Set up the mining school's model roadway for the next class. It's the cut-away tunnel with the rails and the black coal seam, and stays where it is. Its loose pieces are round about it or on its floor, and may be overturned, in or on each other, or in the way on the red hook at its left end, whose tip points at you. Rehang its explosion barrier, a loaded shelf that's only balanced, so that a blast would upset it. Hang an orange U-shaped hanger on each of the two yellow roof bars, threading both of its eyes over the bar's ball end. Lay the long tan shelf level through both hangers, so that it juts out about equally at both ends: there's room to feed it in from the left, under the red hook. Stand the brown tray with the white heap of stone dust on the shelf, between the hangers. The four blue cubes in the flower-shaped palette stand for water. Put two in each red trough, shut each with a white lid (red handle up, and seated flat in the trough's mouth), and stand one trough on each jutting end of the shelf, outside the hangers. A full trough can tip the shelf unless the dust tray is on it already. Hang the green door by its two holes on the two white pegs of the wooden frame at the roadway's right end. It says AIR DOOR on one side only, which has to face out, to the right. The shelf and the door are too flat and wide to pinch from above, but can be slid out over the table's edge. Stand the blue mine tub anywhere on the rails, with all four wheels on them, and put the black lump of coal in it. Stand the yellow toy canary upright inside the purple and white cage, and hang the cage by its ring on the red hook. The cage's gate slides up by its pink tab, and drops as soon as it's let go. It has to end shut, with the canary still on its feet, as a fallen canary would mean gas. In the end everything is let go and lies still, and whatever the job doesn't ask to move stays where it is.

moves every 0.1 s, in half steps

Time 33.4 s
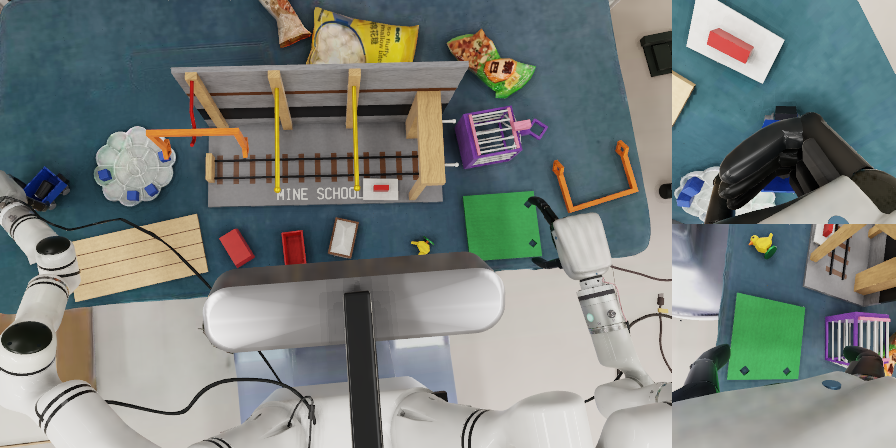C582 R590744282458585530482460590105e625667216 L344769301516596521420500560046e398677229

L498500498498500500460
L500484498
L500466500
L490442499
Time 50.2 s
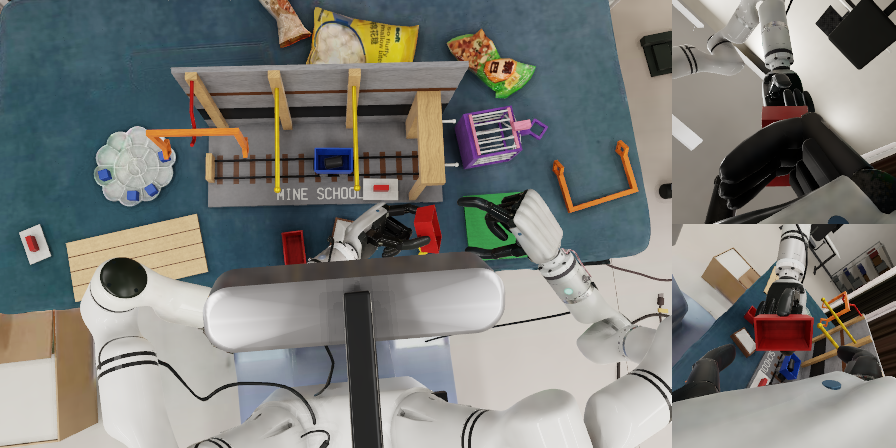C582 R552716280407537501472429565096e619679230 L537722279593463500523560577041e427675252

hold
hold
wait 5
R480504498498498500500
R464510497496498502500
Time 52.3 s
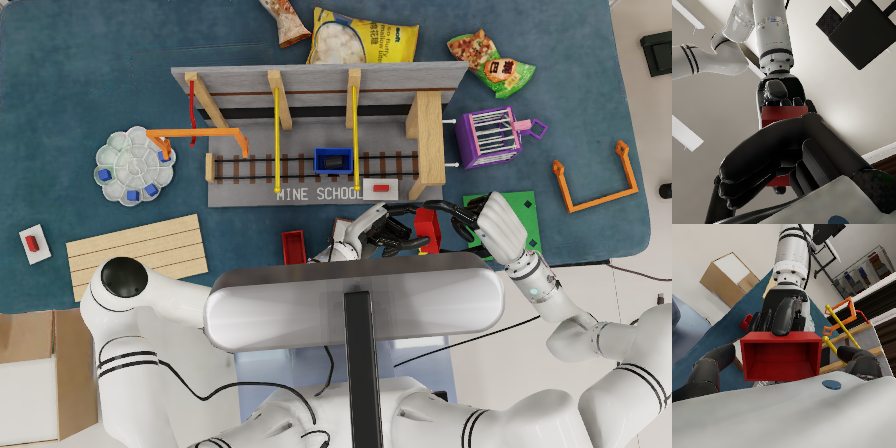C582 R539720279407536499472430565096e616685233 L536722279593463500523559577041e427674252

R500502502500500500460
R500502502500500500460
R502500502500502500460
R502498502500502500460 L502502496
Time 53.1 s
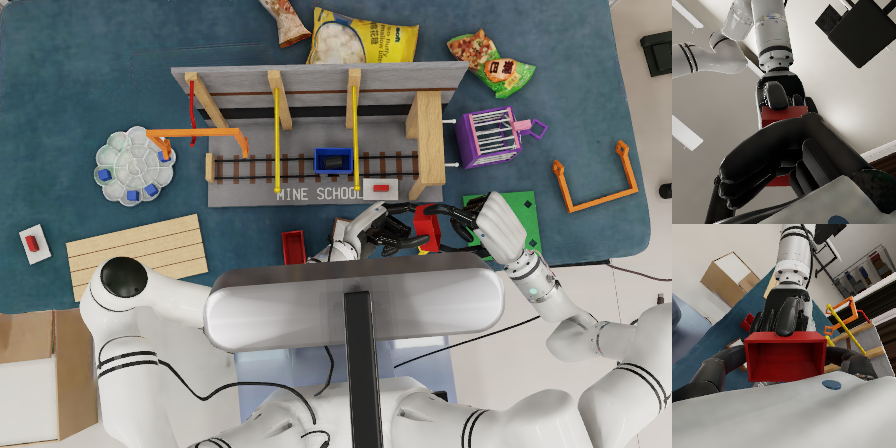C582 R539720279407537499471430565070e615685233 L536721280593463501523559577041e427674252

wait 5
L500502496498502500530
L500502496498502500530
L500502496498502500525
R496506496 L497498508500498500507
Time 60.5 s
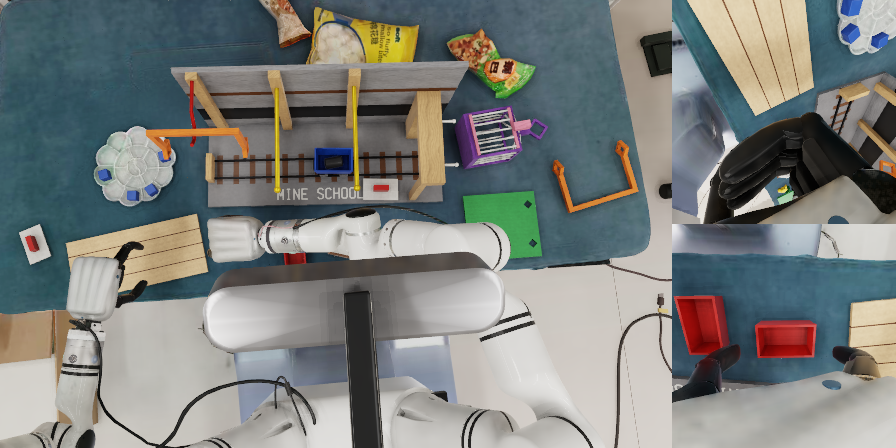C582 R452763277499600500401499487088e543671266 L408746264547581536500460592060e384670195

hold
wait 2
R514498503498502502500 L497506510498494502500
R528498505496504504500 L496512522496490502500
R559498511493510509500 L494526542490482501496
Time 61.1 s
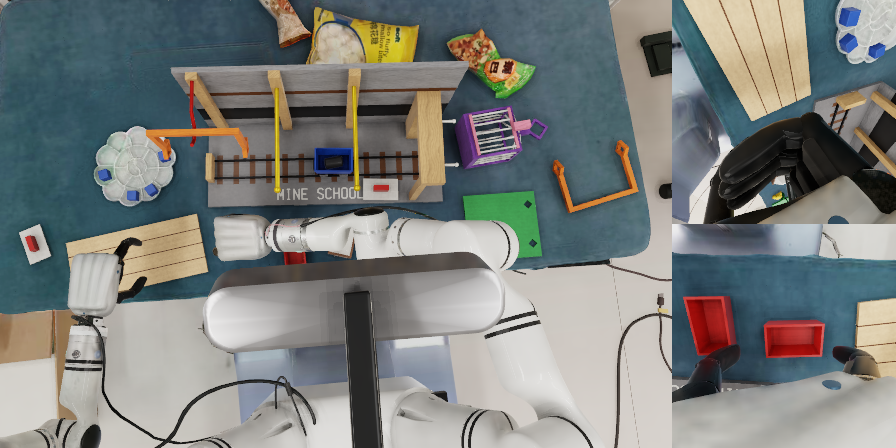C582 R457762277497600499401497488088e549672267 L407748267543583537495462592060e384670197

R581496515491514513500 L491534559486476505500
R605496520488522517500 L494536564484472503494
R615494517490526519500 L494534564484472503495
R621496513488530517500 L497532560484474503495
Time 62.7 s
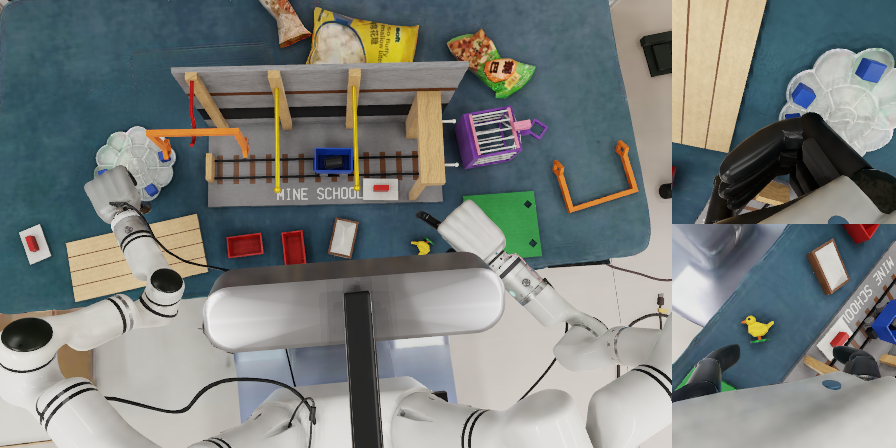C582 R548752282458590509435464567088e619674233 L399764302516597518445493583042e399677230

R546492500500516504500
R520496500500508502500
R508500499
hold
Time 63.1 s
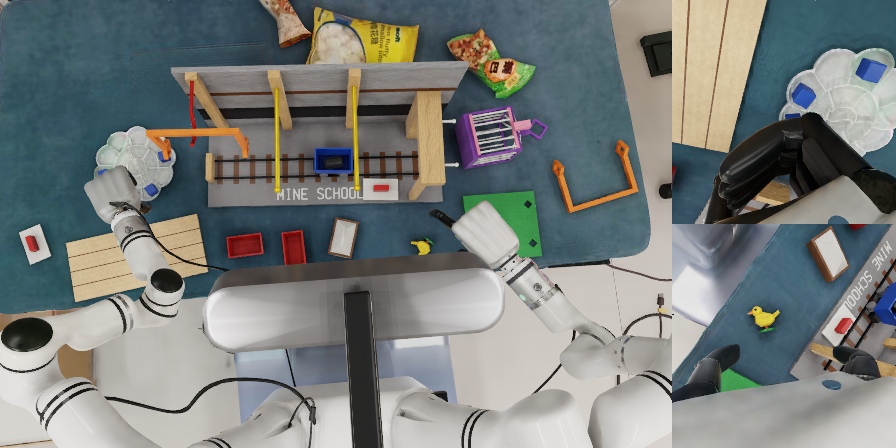C582 R552751282457590511439463570088e620673230 L399764302516597518445493583042e399677231

hold
hold
L497506514490490501493
L493512530480478502493
L509530531488486499500
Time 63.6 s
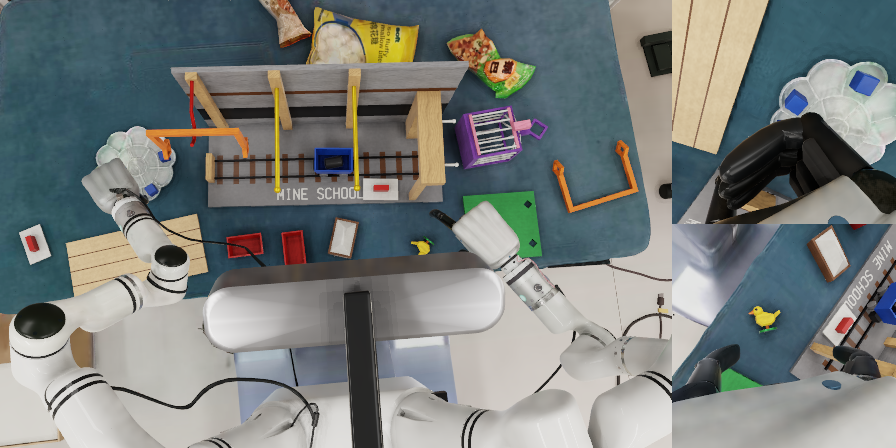C582 R552751282458590511440463571088e621673230 L397765306513598512438499578035e403677236

L517544516
L512550501
L508528503
L510524503
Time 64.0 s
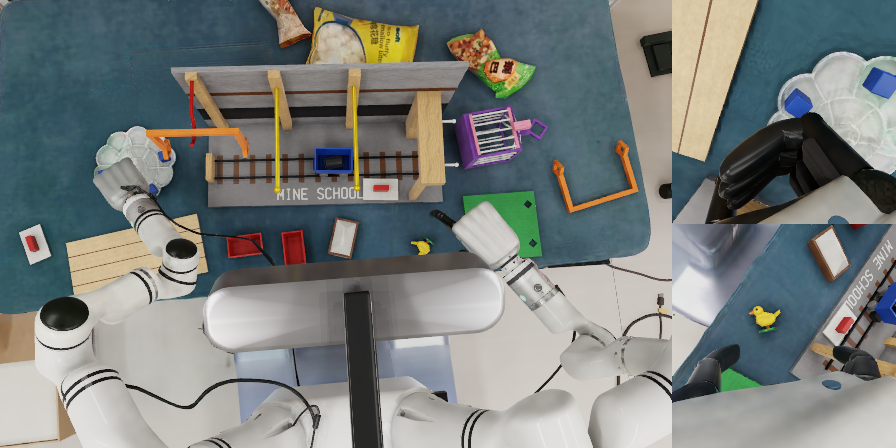C582 R552751282458590511440463571088e621673230 L399772307513598511437500578035e408682238

L506524503
L508524501
L506514501
L504506500
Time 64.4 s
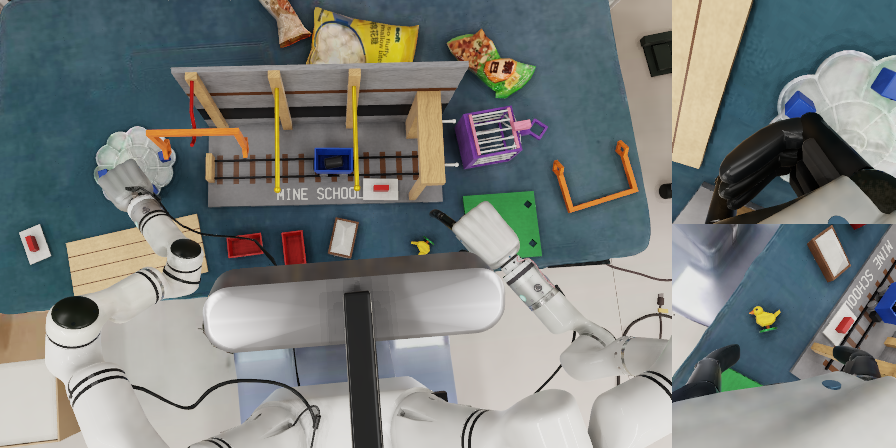C582 R552751282458590511440463571088e621673230 L399776307514598511437500578035e410684238

hold
L502502500500500500468
L502502500500500500468
L502502500500500500485
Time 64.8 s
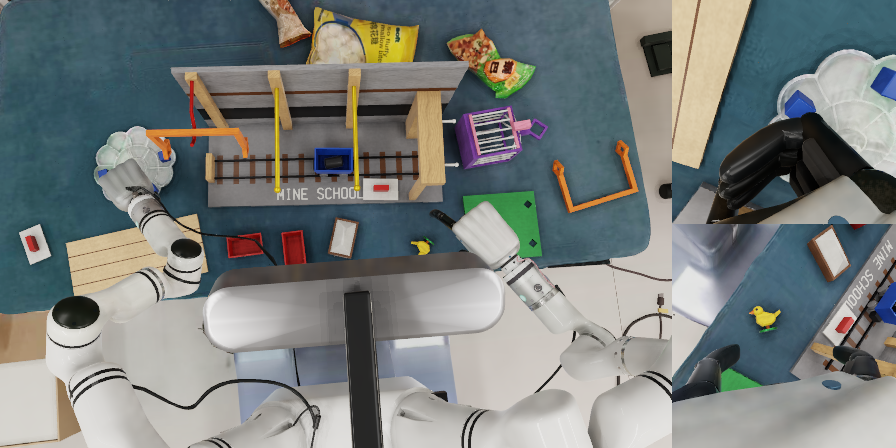C582 R552751282458590511440463571088e621673230 L399776307513598511437500578019e410684238

L502502500500500500485
L502502500500500500485
L502488500
L502474498
L496476502
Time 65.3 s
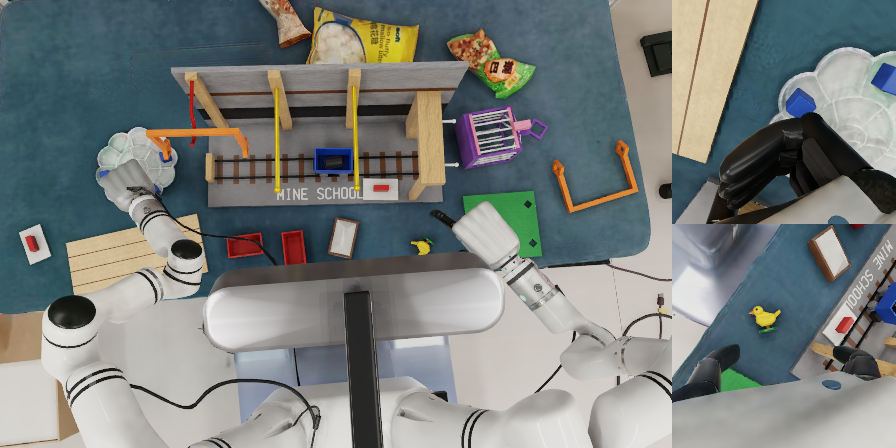C582 R552751282458590511440463571088e621673230 L401774307514598511438501578019e409683238

L491486505
L496494502
L496494502
L496496502
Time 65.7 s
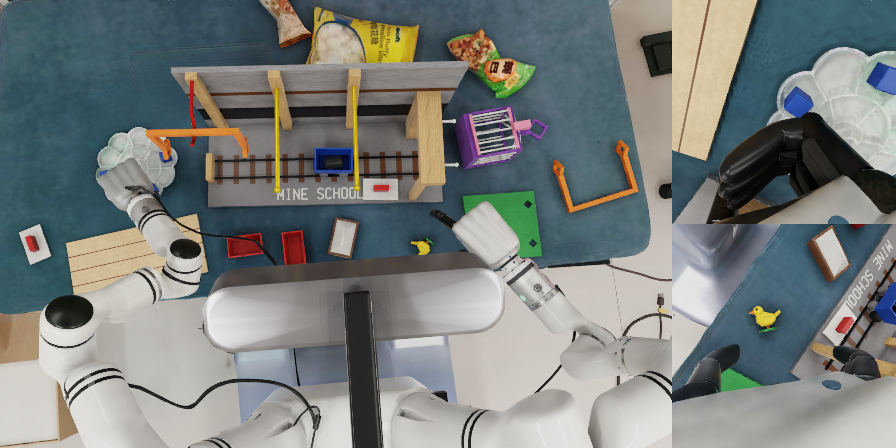C582 R552751282458590511440463571088e621673230 L400773307514598511437500578019e409682238

L494496503
L496496502
hold
hold
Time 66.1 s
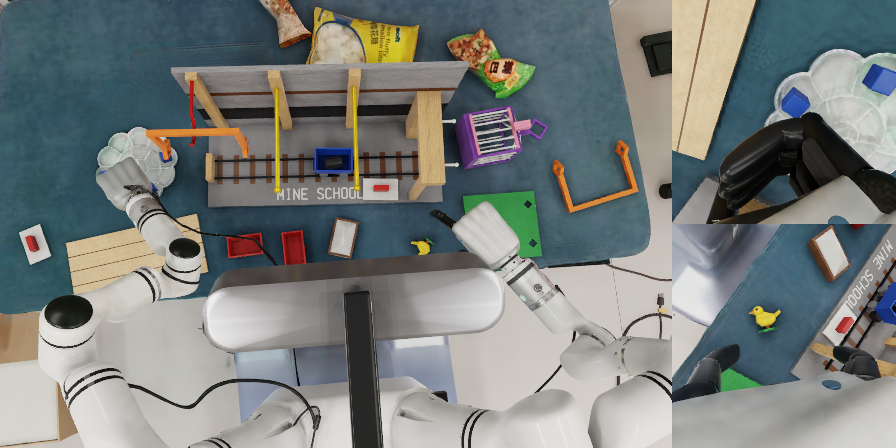C582 R552751282458590511440463571089e621673229 L400773307513598511437500578019e408682238

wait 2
R514496501500504502500 L500486500
R528494501500510502500 L500474500
R558488501500520504500 L508468497500506500490
R582482501499528506500 L515472491500512500490
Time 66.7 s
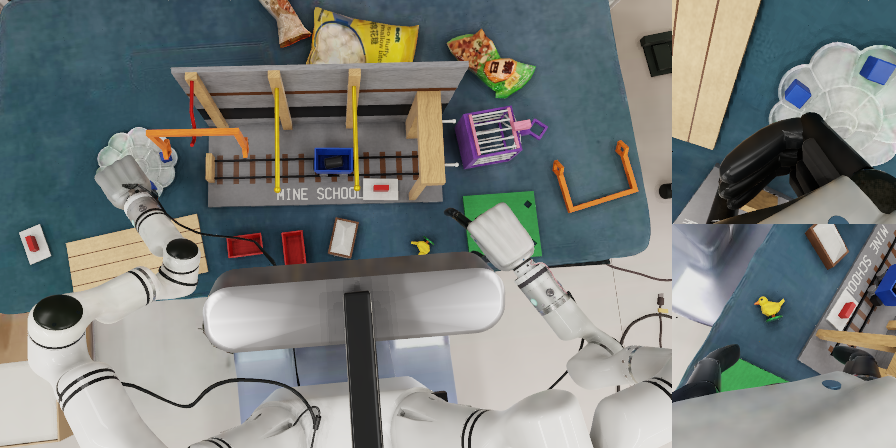C582 R560750282457589514448462577089e622672225 L402768307514598510440500580019e406678238

R606478504499536508500 L543480474502524500490
R614476502499542510500 L562484457502532500490
R608478504501538508500 L591490450500540500490
R596480503501534508500 L603488451502540502490
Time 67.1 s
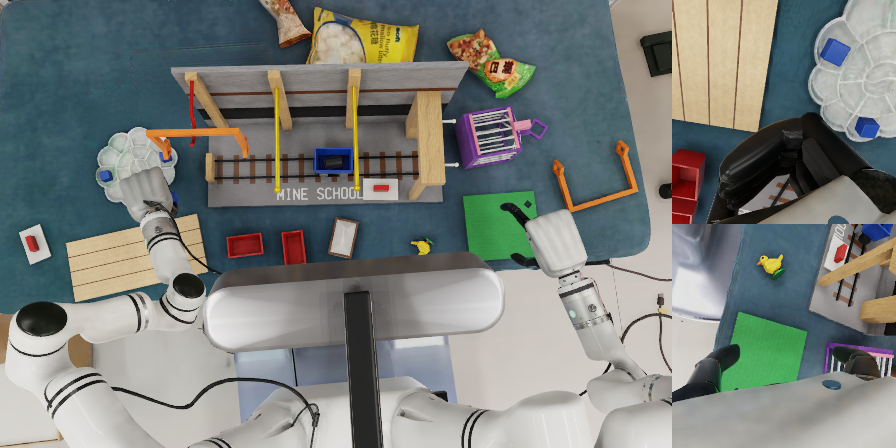C582 R582746282456586525473460588089e625669217 L417764299516598508461499592019e403676236

R568484502502524504500 L616490456500542500490
R544490502500516502500 L622490463498542500490
R520494504500506502500 L625488469500542500490
R506496503 L627490471500542500490e527514516
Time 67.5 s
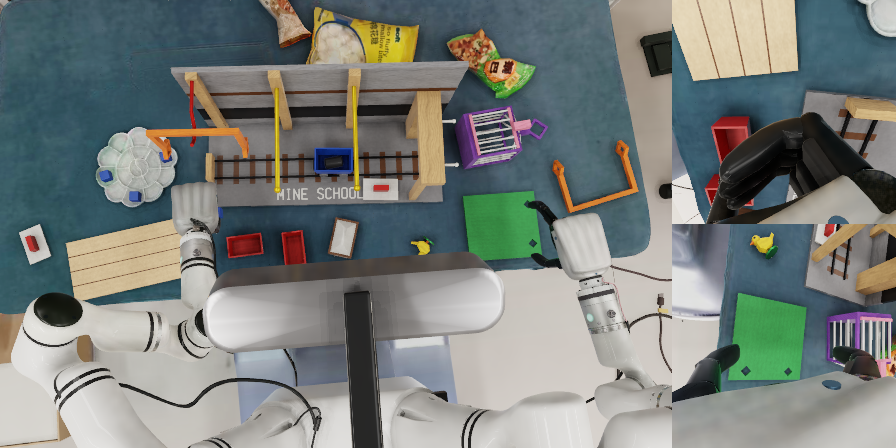C582 R590744282458586529482460590089e626667214 L441761292516599503490499599019e407676239

L627496467498544500490e530516519
L628498463498542498490
L616506460498540500490
L608512460496538500490
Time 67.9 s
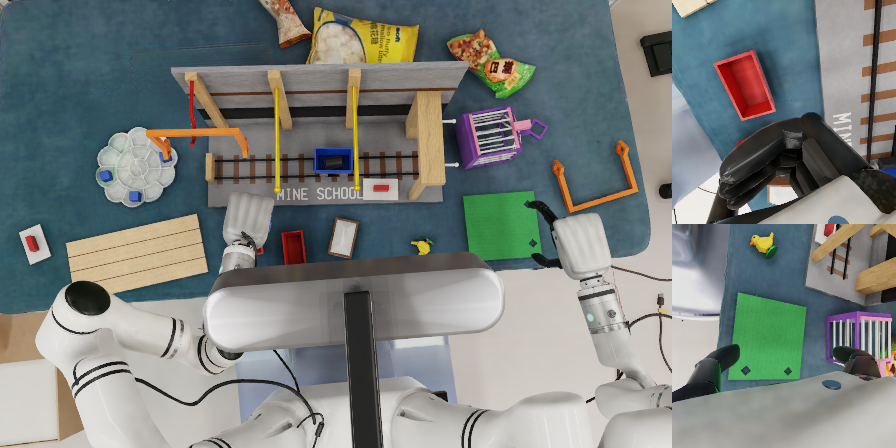C582 R590744282458586529482460590089e626667214 L465761285516599498518500598019e413679243

L584518461496534500490
L567518466496530500490
L534520479498520500490
L515522491502514498490
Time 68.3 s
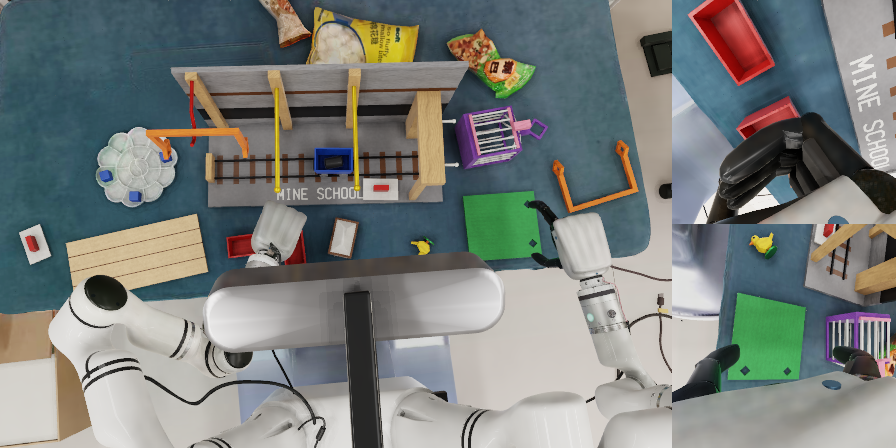C582 R590744282458586530482460590089e626667214 L476764281515599494536500593019e417681245

L500530496500506500490
L500536496
L502530496
L503522494
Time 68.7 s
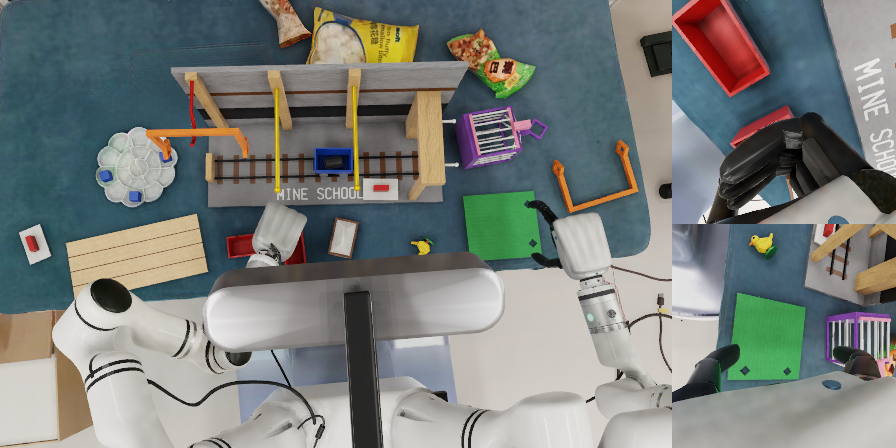C582 R590744282458586530482460590089e626667214 L475770281515599494537500593019e418683244

L503512494
L503506494
L503504494
L503504494
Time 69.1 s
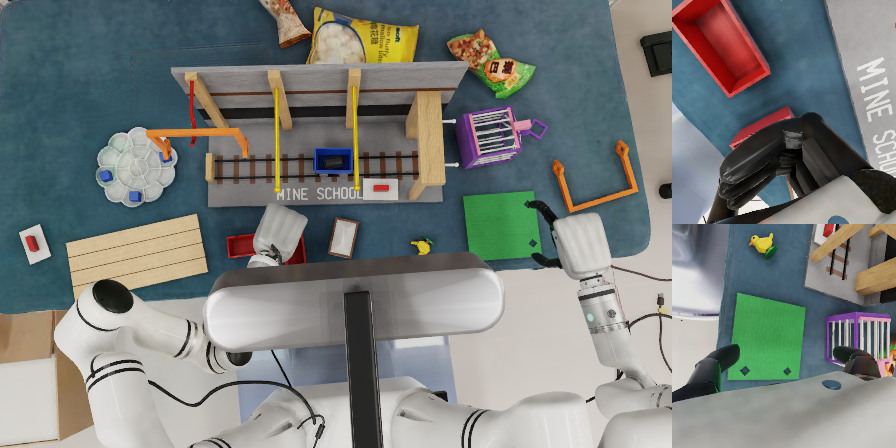C582 R590744282458586530482460590089e626667214 L476771281515599493537501593019e418684244

L500504496
hold
hold
hold
L500500500502500498518
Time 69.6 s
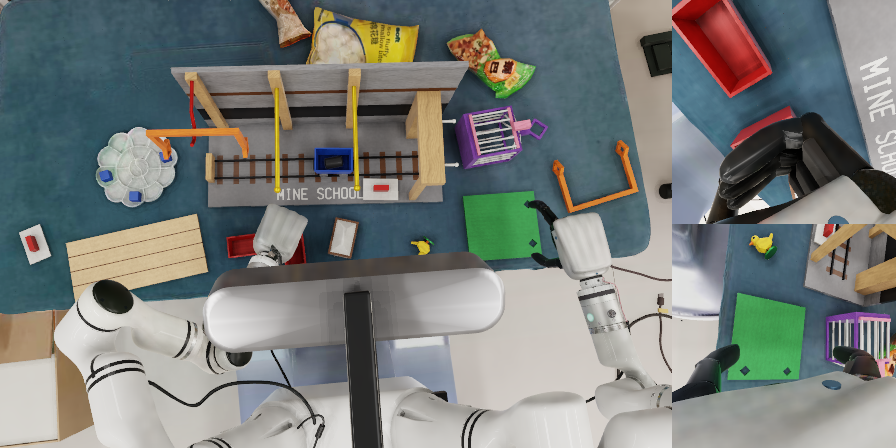C582 R590744282458586530482460590089e626667214 L476771280516599493537500593019e418684244

L500500500502500498518
L498500500500500500514
hold
hold
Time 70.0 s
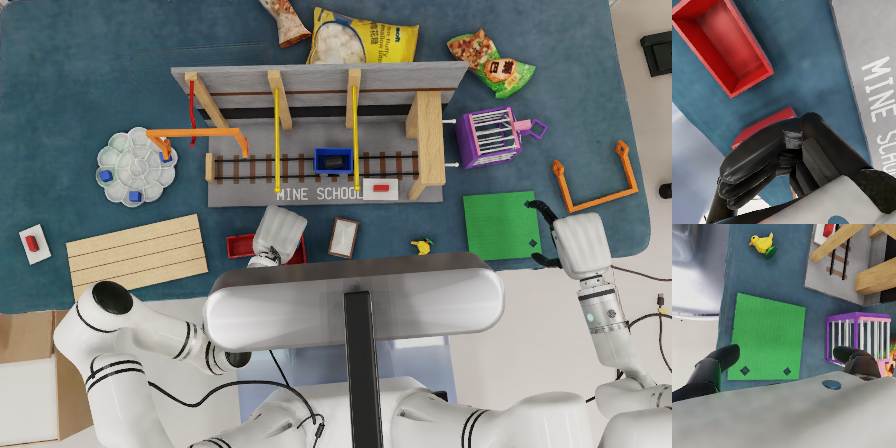C582 R590744282458586530482460590089e626667214 L476771280516599493537500593026e417684243

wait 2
L500488502
L498478502500500502500
L491462505
L489448507
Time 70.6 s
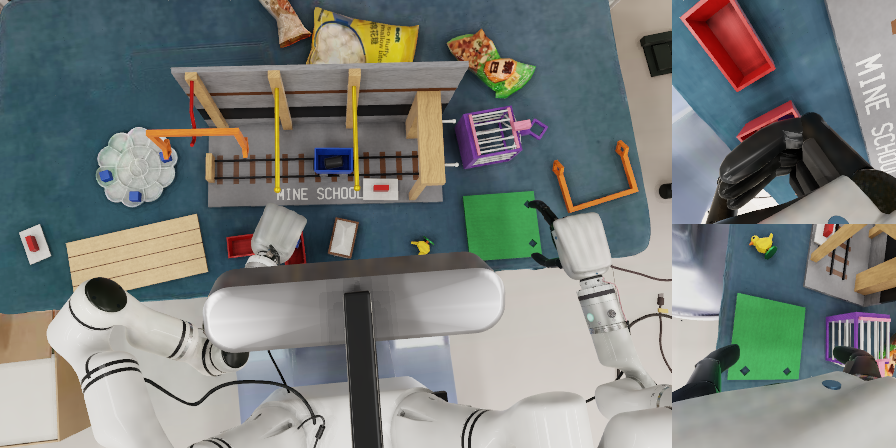C582 R590744282457586530482460590089e626667214 L475766280515599493538501593026e416681245

L489454509
L491466507
L494484503
L498494502
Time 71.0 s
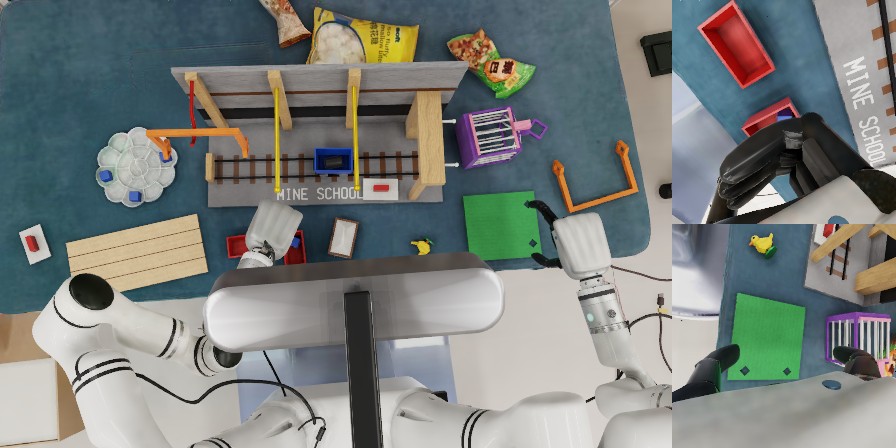C582 R590744282457586530482460590089e626667214 L474760281515599493538501593026e415676245

hold
hold
hold
L486502505
L473504508502496502500
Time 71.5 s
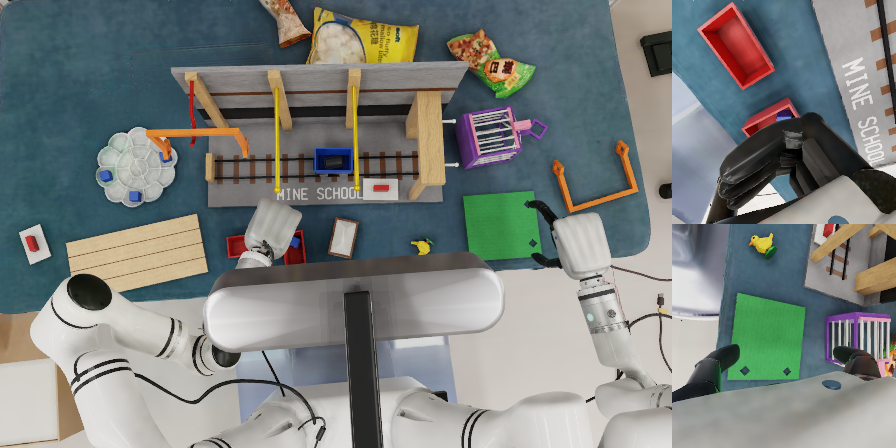C582 R590744282457586530482460590089e626667214 L473760282515599494537500593026e413675245

L440508515502490504500
L418512519502488504500
L391514524503486506500
L381514525503486508500
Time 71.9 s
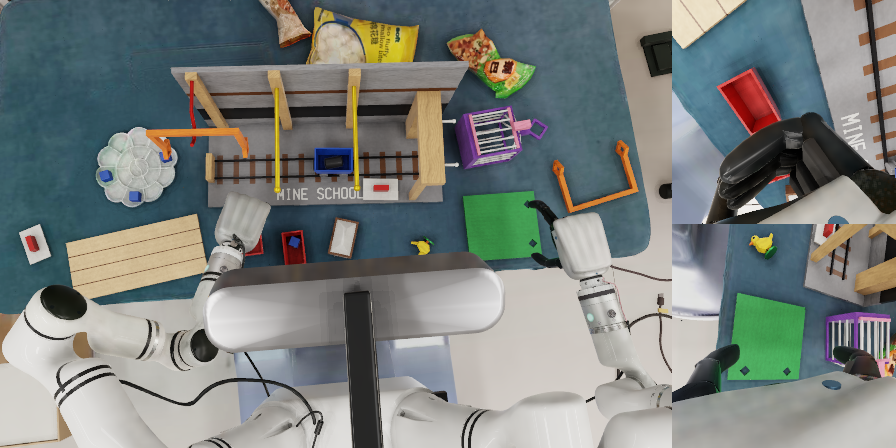C582 R590744282457586530482460590089e626667214 L456762286513599497529499596026e406672241

L375512527503484508500
L377510527503484508500
L375510527501484508500
L377510527501484508500
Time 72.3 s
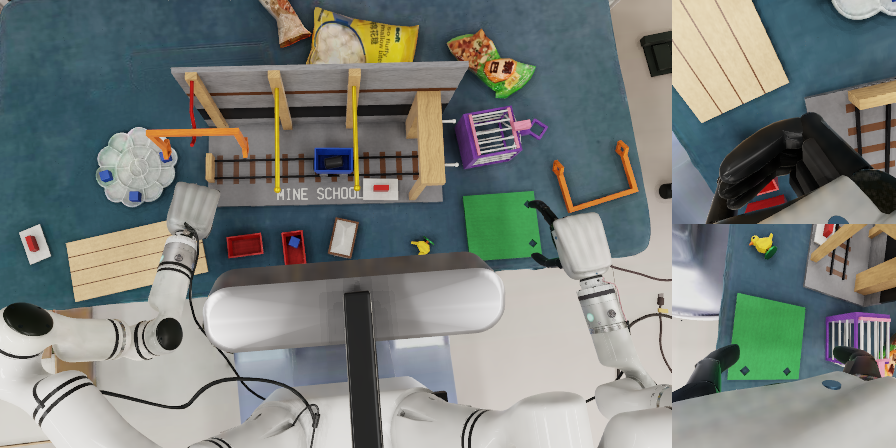C582 R590744282457586530482460590089e626667214 L432764292509600500518498598026e399667235

L375506529501484508500
L377506527499484508500
L377504531499484510500
L381502531499484508500
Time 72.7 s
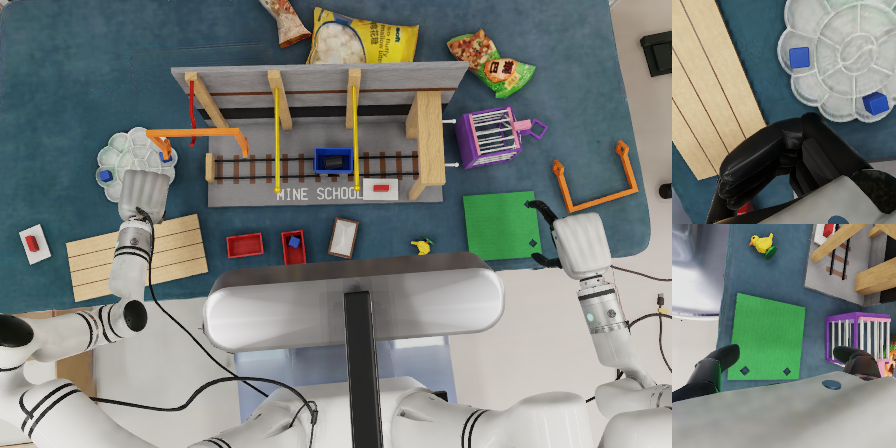C582 R590744282457586530482460590089e626667214 L407765299504600501507499600026e396664231

L399500529497484506500
L415500524497486506500
L448508517500490504500
L469514511500494502500
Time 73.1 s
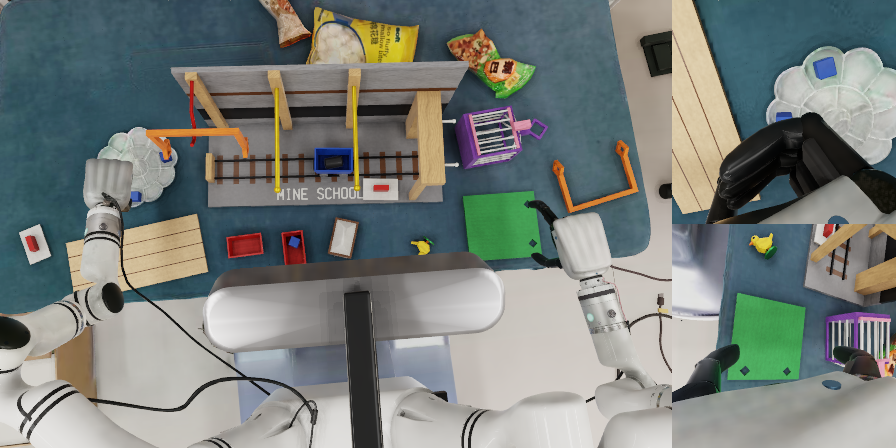C582 R590744282457586530482460590089e626667214 L392765304500600501498499600026e396664231

L492516501
L498508498
L502504496
L500504496
L500504496
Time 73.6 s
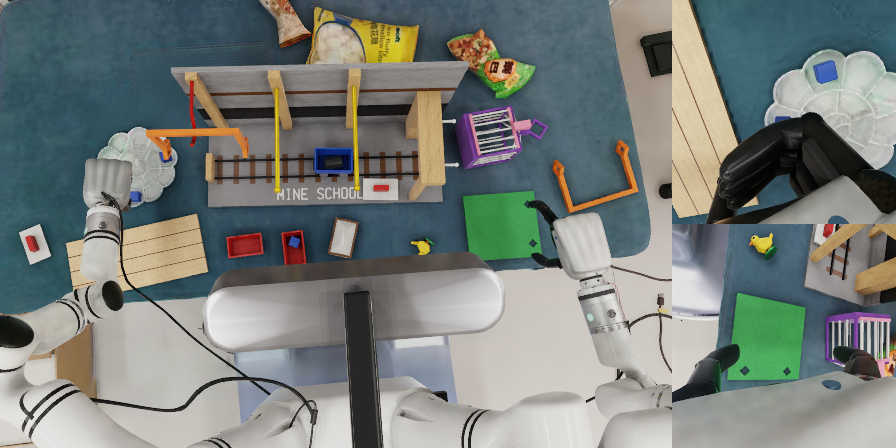C582 R590744282457586530482460590089e626667214 L392766304500600500497500600026e396665231

hold
hold
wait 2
L500520500
L500536500
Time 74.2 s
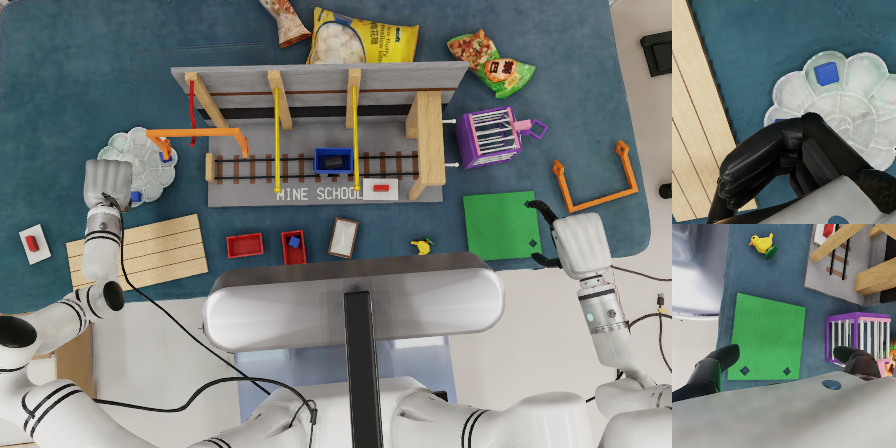C582 R590744282457586530482460590089e626667214 L391769304500600501497499600026e396667231

L502542498
L502534498
L502528498
L502522496
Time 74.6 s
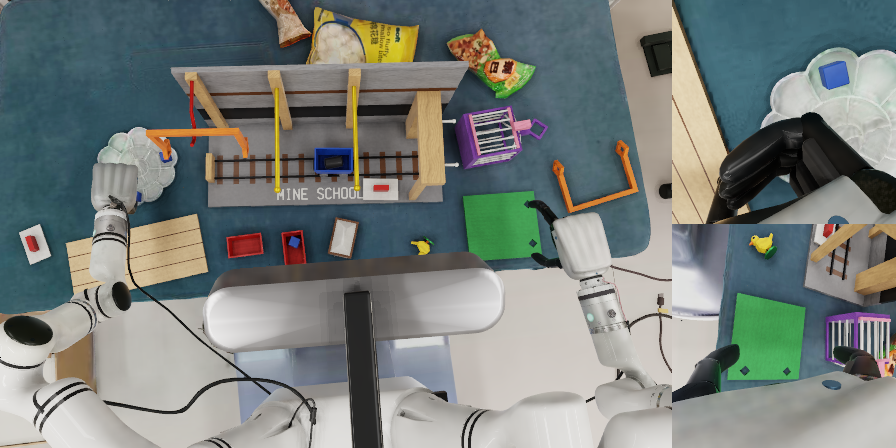C582 R590744282457586530482460590089e626667214 L392775304500600501497499600026e398673231

L500512496
L500504498
L498502500500500502471
L498502498500500500471
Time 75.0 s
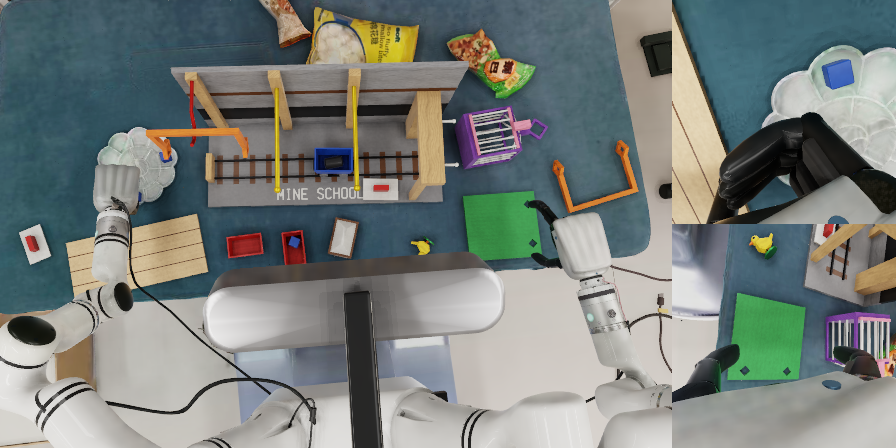C582 R590744282457586530482460590089e626667214 L392776304500600500497500600019e398674231

L498500498500500500485
L498500498498500502485
L498500500498500502485
L500486500
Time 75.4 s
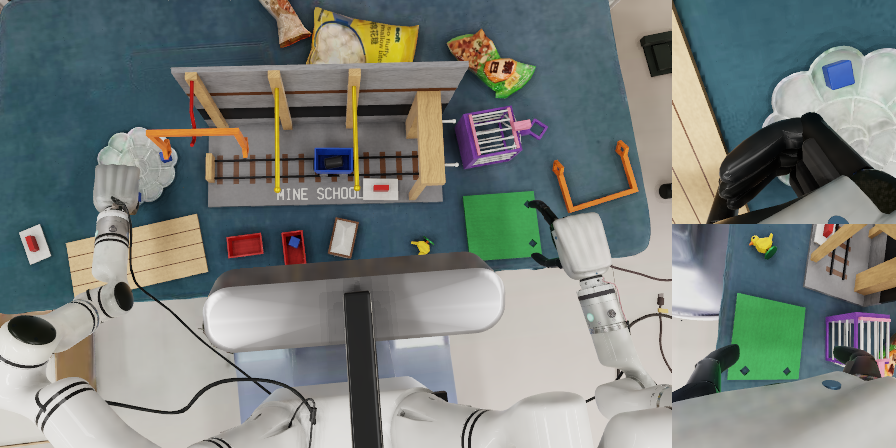C582 R590744282457586530482460590089e626667214 L392776303500600500497500600019e398674231

L500472500
L498476504
L495488506
L500496504
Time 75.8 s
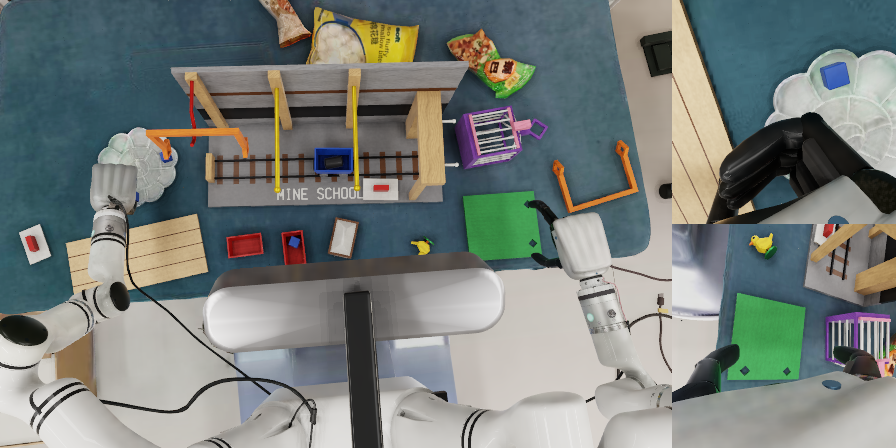C582 R590744282457586530482460590089e626667214 L392773303500600499497501600019e397671231

L500496504
L500496504
L500496504
L500496502
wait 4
L500488500
